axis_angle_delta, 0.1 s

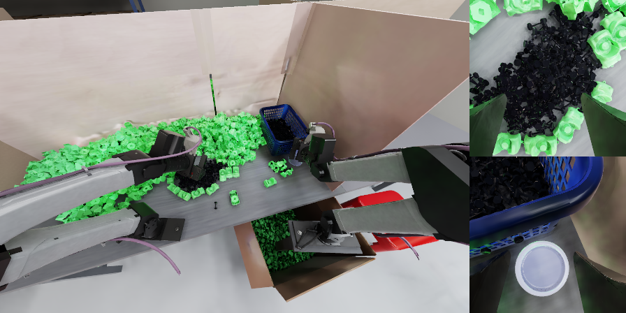R 346 -299 62, 89 -10 -45, -12 -99 -1, 72. L 224 188 87, 60 -28 -75, -42 -91 0, 87. Camera -75 -1 569, 61 3 -79, 3 -100 -2

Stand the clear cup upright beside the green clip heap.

right position: -0.3 -0.1 -0.4; rotation: -0.55 0.84 0.01 1.0; gripper: 6.6
left position: 0.0 0.0 0.0; rotation: 0.44 0.08 -0.89 0.1
